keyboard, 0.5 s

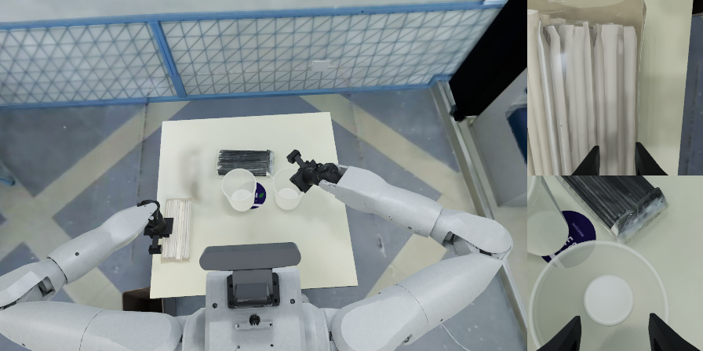R 106 1152 509, -43 82 37, 68 2 74, 45. L -400 1322 333, 0 99 -14, -100 -1 -4, 23. Camera 1386, -1 91 41, 100 1 0

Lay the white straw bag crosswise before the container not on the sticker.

R> d11 r2 s3 i1 e1
